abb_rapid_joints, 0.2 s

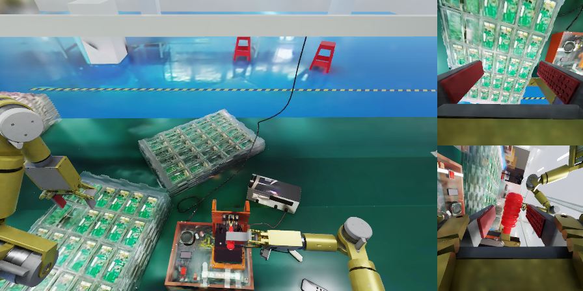R joints -93 114 -79 93 67 -100 -18, 331 -36 307, 4 100 0, -23 1 97, 53. L joints -122 -82 109 -116 -27 143 -34, 406 435 359, -2 1 -100, 0 -100 -1, 83. Torso joints 402. Base. Camera 59 -1 941, 74 0 -68, 1 -100 0
T_ROB_R: MoveAbsJ [-93.1,113.8,-78.5,93.2,66.6,-99.6,-18.2], vmax, fine, tool0;
T_ROB_R: g_MoveTo 53.2;
T_ROB_L: MoveAbsJ [-121.9,-82.4,108.6,-116.1,-27.1,143.0,-34.5], vmax, fine, tool0;
T_ROB_L: g_MoveTo 83.0;
Set_torso [401.9];
Set_base [0.0,0.0,0.0];

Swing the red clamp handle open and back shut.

T_ROB_R: MoveAbsJ [-93.7,113.7,-79.3,93.5,66.6,-99.0,-17.8], vmax, fine, tool0;
T_ROB_R: g_MoveTo 29.6;
T_ROB_L: MoveAbsJ [-121.9,-82.2,108.7,-116.2,-27.3,142.9,-34.7], vmax, fine, tool0;
